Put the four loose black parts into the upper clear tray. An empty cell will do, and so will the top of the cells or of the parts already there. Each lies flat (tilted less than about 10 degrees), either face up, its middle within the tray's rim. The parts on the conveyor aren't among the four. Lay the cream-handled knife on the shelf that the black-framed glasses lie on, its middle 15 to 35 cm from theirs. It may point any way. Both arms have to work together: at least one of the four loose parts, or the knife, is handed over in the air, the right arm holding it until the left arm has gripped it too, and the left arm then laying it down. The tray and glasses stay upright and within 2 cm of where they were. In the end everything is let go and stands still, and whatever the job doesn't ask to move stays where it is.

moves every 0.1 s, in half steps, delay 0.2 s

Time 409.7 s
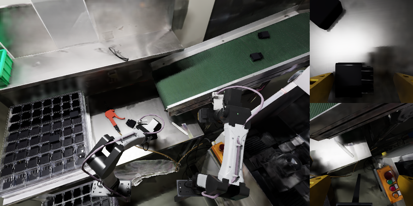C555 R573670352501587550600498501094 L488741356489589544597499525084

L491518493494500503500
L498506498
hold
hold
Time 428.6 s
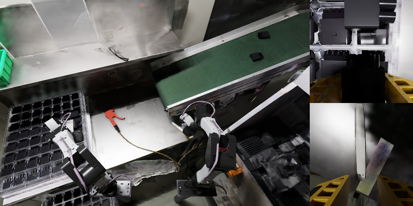C555 R556738365476595522568501573037 L390724342484592535594504534049

L511500509507504495490
L513500508507504493490
L513500506505504493490
L513500506505504493490
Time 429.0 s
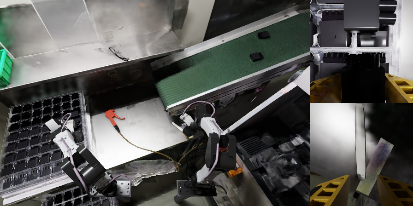C555 R556738365476595522568501573037 L390724343484592536594503534049

L511500507505504495490
L511500507505502495490
L511500505503502496490
L508500503
L506500501
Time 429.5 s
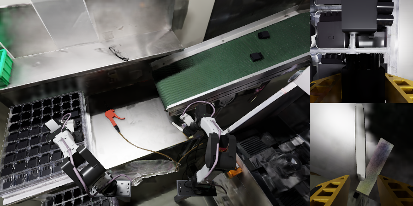C555 R556738365476595522568501573037 L390724344485591538594501533049

L504498501
hold
hold
hold
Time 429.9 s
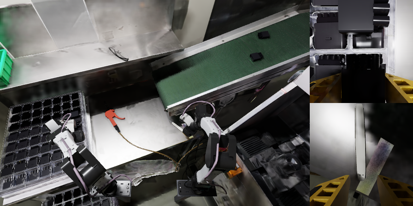C555 R556738365476595522568501573037 L391724344486591539594500533049

R494510501507498507500
R486522500514496514500
R487522490508496515500
R490512483502498512500
R493500491501498508500
R497508492
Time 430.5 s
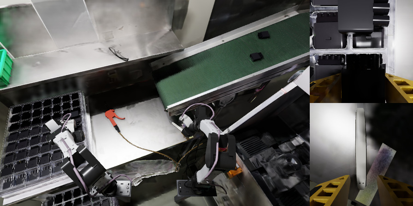C555 R554741366471592527567500574037 L391724344486591539594500533049

R499516492
R501522490
R500526488
R500522488
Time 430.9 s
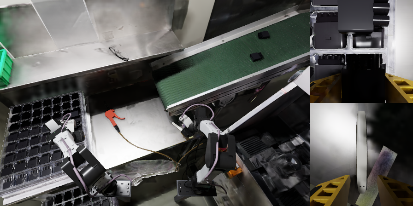C555 R554742366470591528567499574037 L391724344486591539594500533049

R502520488
R501520490
R501522490
R502518488
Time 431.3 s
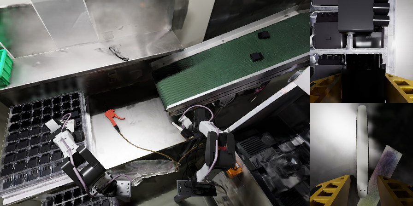C555 R554745366470591528567499574037 L391724344486591539594500533049

R502512488
R503506490
R503506490
R503506490
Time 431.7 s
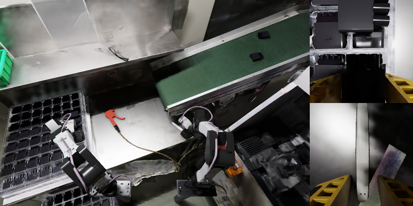C555 R554746366470591528567499575037 L391724344486591538594500533049

R501506490
R503506490
R503506492
R503506492
R503506492
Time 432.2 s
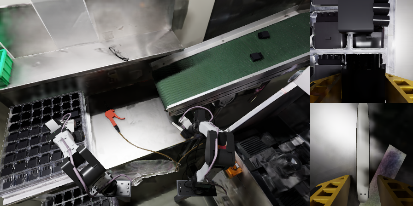C555 R554746366468591528566500575037 L391724344486591538594500533049

R503506492
R501506492
R501506492496502499463 L498500500500500500530
R503506492496502499463 L500500500502500500530
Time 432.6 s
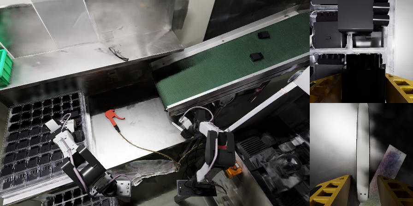C555 R554746366468590528566500575037 L391724344487591538594500533049

R501506492496502499485 L500500500502500500524
R501506494498502498485
R501506494498502498485
R501506492
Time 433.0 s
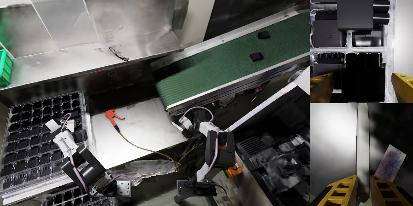C555 R554746366468590528566500575016 L391724343487592538594500533078

R501506492
R502488488 L500474500
R502470484 L502450498
R495442478498498498490 L506418497504504503500
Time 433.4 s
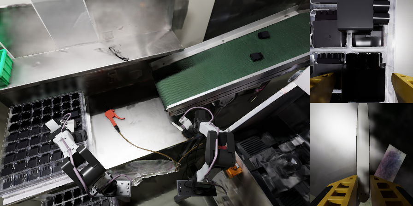C555 R554746365468590528566500575016 L392724343487592537594499533078

R492416485506496497490 L504394501509508509500
R473408491518486498490 L523406503513522510472
R456408500526478501490 L539430507518536512472
R438422492527468503490 L555460507517546510486
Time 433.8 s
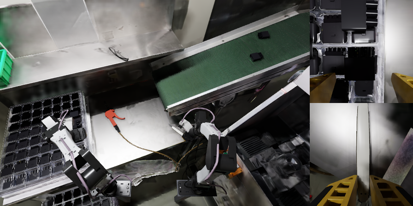C555 R553741356467593519566507575016 L393712342487591539595500531064

R429438481521464505490 L564474508517550508500
R422448472519462508490 L575492505517554504500
R419450468517460508490 L579502504514556502500
R419448468517460510490 L581502504516556500500
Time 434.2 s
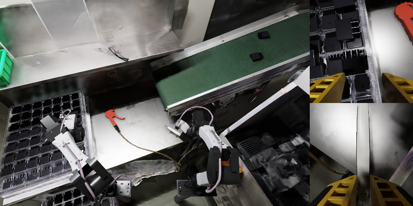C555 R544734352464591520553502585016 L400705343490586550599504512051

R419448468517460510490 L581500504516556500500
R417448468518462512490 L583500504518556500500
R415448466516460512490 L583500504520558497500
R412446477516460514490 L585498503520558495500
